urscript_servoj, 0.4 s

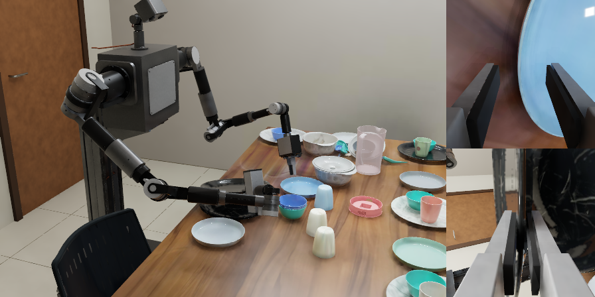R joints 146 -83 -122 -37 91 110 -13, 458 -87 127, -53 73 -43, 25 -34 -90, 5. L joints -102 -79 104 -104 -28 92 -58, 547 354 46, 26 -33 -91, 56 -72 42, 27. Camera 946 -1679 907, -32 88 -34, 94 34 0
servoj([2.5399, -1.4482, -2.1262, -0.6510, 1.5942, 1.9187, -0.2275]) # right
rq_move(238) # right
servoj([-1.7875, -1.3861, 1.8095, -1.8209, -0.4828, 1.6141, -1.0206]) # left
rq_move(172) # left

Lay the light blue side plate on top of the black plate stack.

servoj([2.5355, -1.4568, -2.1417, -0.5955, 1.5863, 1.9035, -0.2806]) # right
rq_move(253) # right
servoj([-1.7803, -1.3959, 1.8123, -1.7853, -0.4784, 1.5745, -1.0060]) # left
rq_move(173) # left
